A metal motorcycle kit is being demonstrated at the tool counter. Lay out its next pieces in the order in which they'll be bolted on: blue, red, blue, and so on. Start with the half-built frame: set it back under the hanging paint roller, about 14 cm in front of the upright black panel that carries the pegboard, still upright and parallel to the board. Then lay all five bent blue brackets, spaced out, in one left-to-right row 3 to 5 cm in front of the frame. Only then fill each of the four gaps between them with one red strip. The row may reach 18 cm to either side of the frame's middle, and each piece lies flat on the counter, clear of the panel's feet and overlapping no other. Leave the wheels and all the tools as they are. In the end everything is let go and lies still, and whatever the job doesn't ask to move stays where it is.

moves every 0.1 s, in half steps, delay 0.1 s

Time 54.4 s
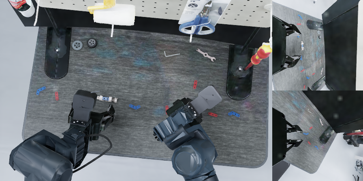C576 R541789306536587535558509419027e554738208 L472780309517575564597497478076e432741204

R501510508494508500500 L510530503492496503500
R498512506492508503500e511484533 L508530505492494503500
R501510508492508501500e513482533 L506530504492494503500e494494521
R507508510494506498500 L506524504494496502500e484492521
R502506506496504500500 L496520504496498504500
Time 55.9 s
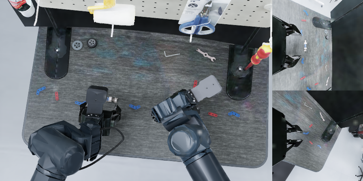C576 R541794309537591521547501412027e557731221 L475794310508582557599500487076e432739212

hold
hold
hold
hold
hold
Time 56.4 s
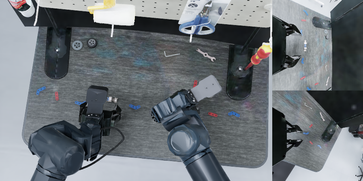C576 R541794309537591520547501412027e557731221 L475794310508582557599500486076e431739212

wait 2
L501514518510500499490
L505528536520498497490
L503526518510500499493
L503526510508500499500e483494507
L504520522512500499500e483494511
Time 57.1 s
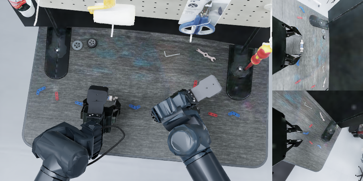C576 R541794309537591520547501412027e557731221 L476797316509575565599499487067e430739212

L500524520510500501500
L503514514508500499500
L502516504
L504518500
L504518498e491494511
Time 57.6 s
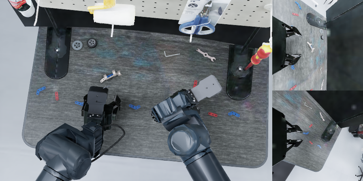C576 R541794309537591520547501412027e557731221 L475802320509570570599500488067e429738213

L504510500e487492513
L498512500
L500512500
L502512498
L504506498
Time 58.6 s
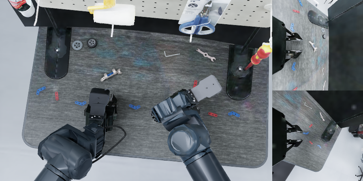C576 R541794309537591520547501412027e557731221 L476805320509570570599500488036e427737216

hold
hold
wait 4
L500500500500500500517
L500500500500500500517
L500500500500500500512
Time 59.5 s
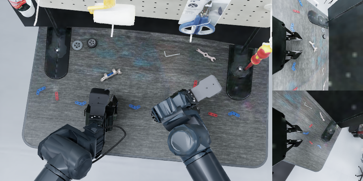C576 R541794309537591520547501412027e557731221 L476805320509571570599500488044e427737216

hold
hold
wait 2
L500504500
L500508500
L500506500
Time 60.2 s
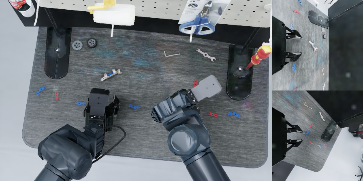C576 R541794309537591520547501412027e557731221 L475806320509571570599500488052e427737216

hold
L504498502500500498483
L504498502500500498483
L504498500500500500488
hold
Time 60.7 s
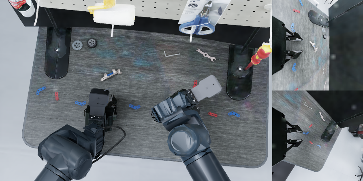C576 R541794309537591520547501412027e557731221 L476806320509571570599500488037e427737216

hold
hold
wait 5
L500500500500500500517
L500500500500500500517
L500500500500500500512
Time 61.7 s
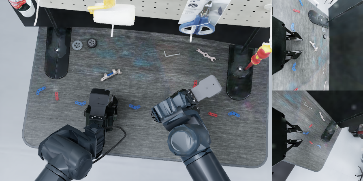C576 R541794309537591520547501412027e557731221 L476806320509571570599500488045e427737216

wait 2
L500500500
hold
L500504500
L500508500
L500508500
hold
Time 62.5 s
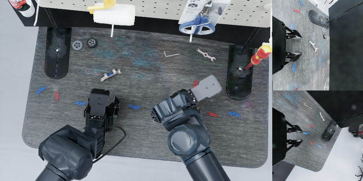C576 R541794309537591520547501412027e557731221 L476807320508571570599500488052e427737216

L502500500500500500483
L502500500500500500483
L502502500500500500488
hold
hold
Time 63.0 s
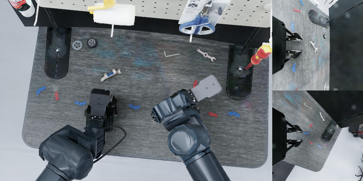C576 R541794309537591520547501412027e557731221 L476807320508571570599500488035e428737216

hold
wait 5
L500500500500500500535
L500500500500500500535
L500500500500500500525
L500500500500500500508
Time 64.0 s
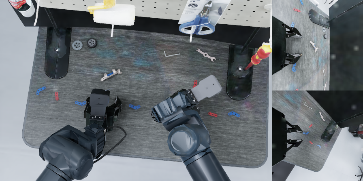C576 R541794309537591520547501412027e557731221 L476807320508571570599500488069e428737216

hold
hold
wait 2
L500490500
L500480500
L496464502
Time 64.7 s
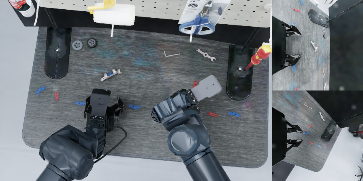C576 R541794309537591520547501412027e557731221 L477806320509571570599500488070e427737216

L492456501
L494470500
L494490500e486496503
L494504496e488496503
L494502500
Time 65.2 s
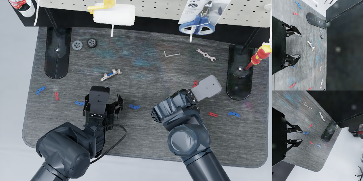C576 R541794309537591520547501412027e557731221 L476800320509571570599500488070e425737216

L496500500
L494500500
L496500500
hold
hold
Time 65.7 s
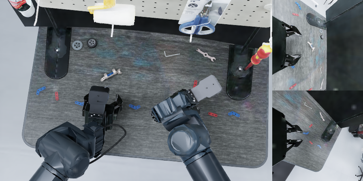C576 R541794309537591520547501412027e557730222 L476800320508571570599500488070e425736217

hold
R504506504498500502500 L501498512498490498505
R507512510496500506500 L504494526498482498505
R511516515495502510500 L513490539496472498500
R513518517495502510500e514478529 L513492545494466498500
R507510512496500506500e518482523 L514494531496480496500e533486536
R513508513498500502500 L510496527496482496500e523482536
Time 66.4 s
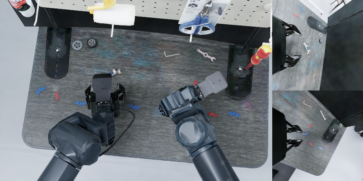C576 R544798312531594516546500411027e558728225 L478798328495574568600498510075e436735223

R507512512496500506500 L500498528496478502500
R507512512496500506500 L512496529498480500500
R503506508 L511498517498490498500
R500506506498500504500e511486515 L505500514498490498500e508484525
R498506506496500506500e511482519 L503500514498488500500e508480529
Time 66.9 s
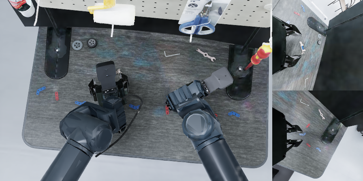C576 R545800314526595514546500411027e559725228 L478798333485575564597499524075e443732229

R511502509 L501498516498490502500
R505506508498500502500 L505500514498490500500
R502508504 L509498513498490500500
R500506506498500504500 L507498516498490500500e518476529
R498504504 L505498512498492498500e508480525
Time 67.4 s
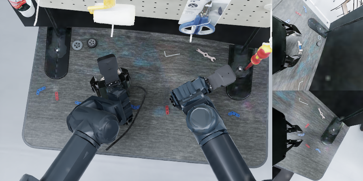C576 R547802315524596512546500411027e560722232 L478798336479576561594499533075e446728235

Re509490507 L500498506
R496500502e508492505
R504498504
hold
hold
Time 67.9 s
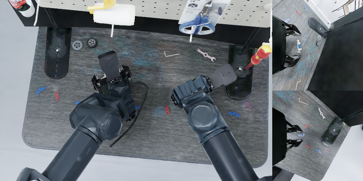C576 R547802316523597512546500411027e561720233 L479798337478577560594500535075e447726238

R496502498
R496502498
hold
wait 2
L500512506500500500492
L503520510500500500492
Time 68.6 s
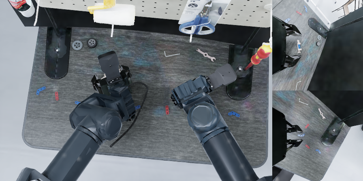C576 R546802316523597512546500411027e561720233 L478798338477577560593500536074e448725238

L507516508500500500494
L506514504
L504514502
L504516498
L504510500
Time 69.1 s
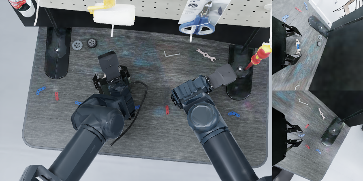C576 R546802316523597512546500411027e561720233 L478803339477577560593500536067e452723240

L506510500
L506512502
L504506502
L502500502
L504502500
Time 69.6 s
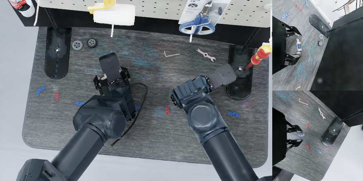C576 R546802316523597512546500411027e561720233 L478805339477577560593500536067e453721242

L502502500500502500467
L504502500500502500467
L504500500500500500477
L502500500500500500494
hold
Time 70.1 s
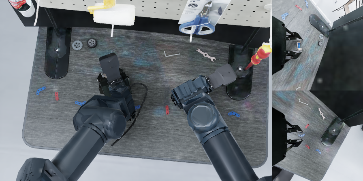C576 R546802316523597512546500411027e561720233 L478806339477577560593500536039e453720242

hold
hold
L502500500500500500506
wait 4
L502488500
L500478500
L502484502500510500500
L504496500500518500500
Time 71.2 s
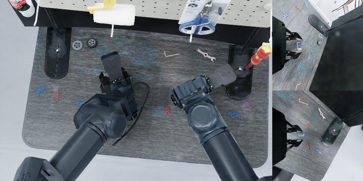C576 R546802316523597512546500411027e561720233 L480803339478576561594500534039e451721242

L508500499500524500500
L512502499498530500500
L512502501498532502500
L512498503500532502500
L512498503500532502500e471484514
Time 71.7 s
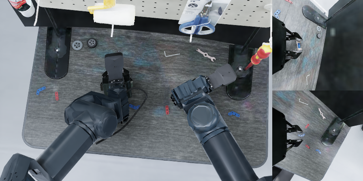C576 R546802316523597512546500411027e561720233 L484803339494577563600499509039e443721243

L510500503500532502500e473482518
L508498505500530504500
L508500503500526502500
L506500504500520502500
L498502502500512502500
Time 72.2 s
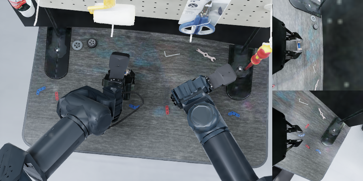C576 R546802316523597512546500411027e561720233 L489803339511578562599499483039e439718246

L496510502
L492520501
L496518498
L500512498
L498508498500500500518
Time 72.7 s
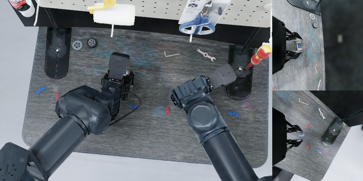C576 R546802316523597512546500411027e561720233 L489805340513578562598500479039e441717246

L498504498500500500518
L500502498500500502513
hold
hold
L498502498
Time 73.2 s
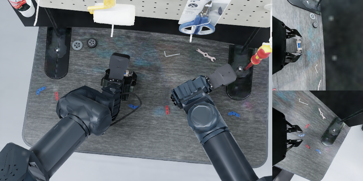C576 R546802316523597512546500411027e561720233 L489806340513577562598500479055e441717246

L498502498
L498494498
L500486500
L498464502
L496446502
L498458506
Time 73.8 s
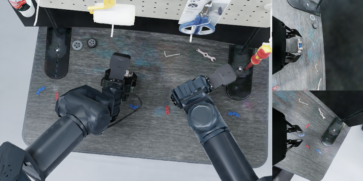C576 R546802316523597512546500411027e561720233 L489802338512578561598501479055e438717246

L501482508
L498496502
L498496502
L498496502
L498498502
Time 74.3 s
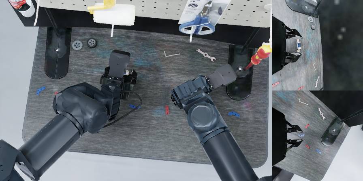C576 R546802316523597512546500411027e561720233 L489798339513578562598500479055e435717247

L498498502
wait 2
L508500479498498500495
L519500454496496500495
L529508434494496498500
L527512434494496498500
L524512442494496498500
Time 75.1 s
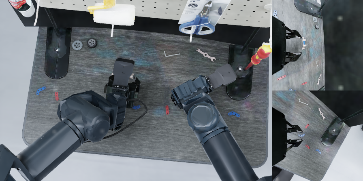C576 R546802316523597512546500411027e561720233 L492798330510579560598500483051e432719244

L515508465
L512508473
L510508471498498500500
L512510469496498500500
L510508475
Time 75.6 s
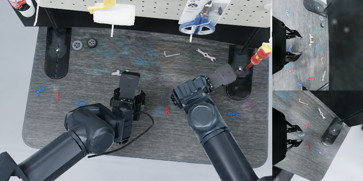C576 R546802316523597512546500411027e561720233 L495800322509581558599500485051e431723240

L510504479498498500500
L509506481
L511506483
L511504483498498500500
L511504481
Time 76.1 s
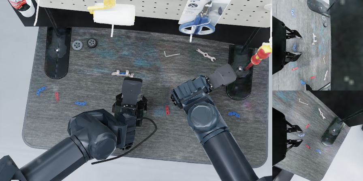C576 R546802316523597512546500411027e561720233 L497801317507582557599501487051e431724238

L511504485
L507504491
L504502496
L504502496
L504502496
L504502498
L504500498
hold
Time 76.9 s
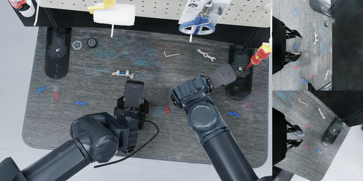C576 R546802316523597512546500411027e561720233 L498801316507582557599500487051e431725238

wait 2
R498512498 L502516500
R496522498 L504526500
R496524496 L502530496
R500514500 L502520498
R500510500 L500516500
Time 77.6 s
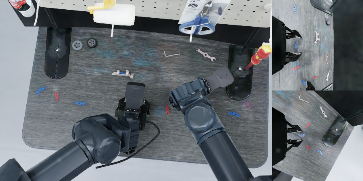C576 R545806315523597512546500411027e558720234 L498805316507582557599500487051e433726237

R502510502 L502514500
R500514502 L500516500
R502508502 L500512498
R502504502e503492508 L500510498
R502506502e503490508 L500510500
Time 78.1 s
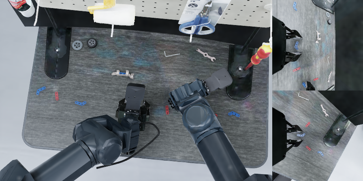C576 R544809315522597511546500411027e556719235 L498808316507582557599500487051e435726237

R510506503 L500510500
R508506501 L500508498
L500504498
hold
hold
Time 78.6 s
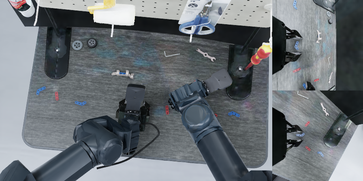C576 R545811315523597512546500411027e555718236 L499810316507582557599500487051e436726237

hold
R500502502 L500504500
R500506502 L500508500
L500506500
L500504498
L500504498
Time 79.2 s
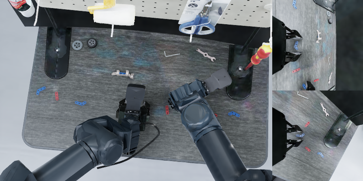C576 R545811316523597512546500411027e554717236 L499810316507582557599500487051e436726237

L500504498
L500504498
L498504496
L498504496
L500504496
L500504496
L500504498
L498504498
L498502498
L498500498
R500500498500500500481 L500500498500500500480
R500500498500500500481 L498500498500498500480
R500500498500500500488 L498502498500500500485
L500504496498500500495
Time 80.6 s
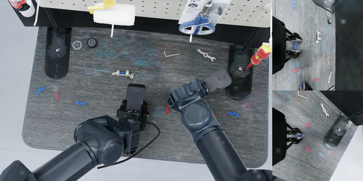C576 R545811316523597512546500411009e554717236 L499809316507581558599500488036e436726237

L500504496
L498504496
R502494500 L498498496498500500506
R502488500 L498490496
R498472502 L498474500
